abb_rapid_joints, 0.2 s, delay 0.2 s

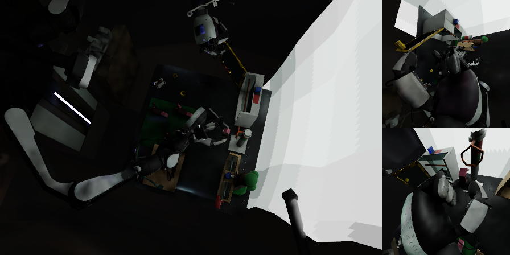R joints -28 -85 84 -43 29 -116, 573 12 119, 91 0 -42, 0 -100 1, 23, tips 19 96 72, 20 48 77, 16 74 8, 35 72 0, 52 73 -14. L joints -4 -34 79 122 -63 16, 482 320 196, 30 9 -95, 28 -96 0, 45, tips 32 -104 70, 30 -33 72, 21 -72 11, 36 -69 -3, 50 -67 -14. Camera 531 -268 1162, -7 25 -97, 97 26 0
T_ROB_R: MoveAbsJ [-28.5,-85.1,83.7,-43.1,29.1,-115.9], vmax, fine, tool0;
T_ROB_R: g_MoveTo 22.6;
T_ROB_R: Set_thumb [19.5,95.9,72.3];
T_ROB_R: Set_index [20.1,47.9,76.7];
T_ROB_R: Set_middle [15.9,74.3,8.5];
T_ROB_R: Set_ring [35.2,72.4,-0.4];
T_ROB_R: Set_little [51.5,73.1,-14.1];
T_ROB_L: MoveAbsJ [-4.2,-34.4,79.2,122.0,-62.6,16.0], vmax, fine, tool0;
T_ROB_L: g_MoveTo 44.8;
T_ROB_L: Set_thumb [32.4,-104.2,70.3];
T_ROB_L: Set_index [30.0,-32.7,72.0];
T_ROB_L: Set_middle [20.5,-71.8,11.5];
T_ROB_L: Set_ring [35.6,-69.5,-3.0];
T_ROB_L: Set_little [50.1,-67.5,-14.4];

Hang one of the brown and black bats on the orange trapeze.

T_ROB_R: MoveAbsJ [-27.2,-89.0,92.2,-50.3,31.9,-107.9], vmax, fine, tool0;
T_ROB_R: g_MoveTo 0.0;
T_ROB_R: Set_thumb [19.5,96.0,72.3];
T_ROB_L: MoveAbsJ [-4.4,-34.3,79.2,122.0,-62.6,16.0], vmax, fine, tool0;
T_ROB_L: g_MoveTo 50.4;
T_ROB_L: Set_thumb [32.4,-104.1,70.2];
T_ROB_L: Set_index [30.1,-33.5,71.8];
